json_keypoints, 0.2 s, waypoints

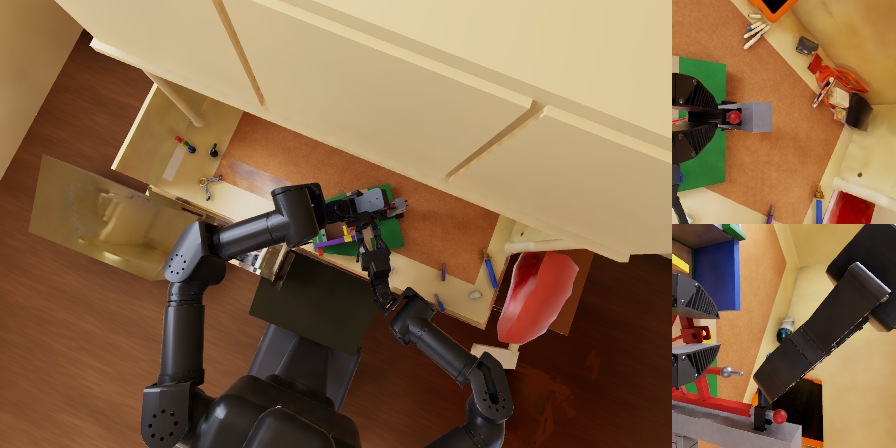R 558 6 126, 80 54 -26, 56 -83 -1, 23. L 606 -18 188, 40 -54 -74, -82 -57 -3, 10. Camera 413 46 1126, 11 4 -99, 38 -93 0
{"right": {"points": [462.0, -59.4, 157.2, 545.4, 23.9, 125.8, 569.7, -11.9, 125.4]}, "left": {"points": [558.2, 46.5, 276.9, 593.6, -26.9, 187.5, 618.2, -9.8, 188.2]}}

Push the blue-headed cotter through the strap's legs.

{"right": {"points": [450.8, -66.3, 164.4, 534.0, 17.5, 134.0, 558.6, -18.5, 133.6]}, "left": {"points": [558.3, 47.0, 277.0, 597.8, -23.5, 187.8, 614.3, -12.1, 188.3]}}
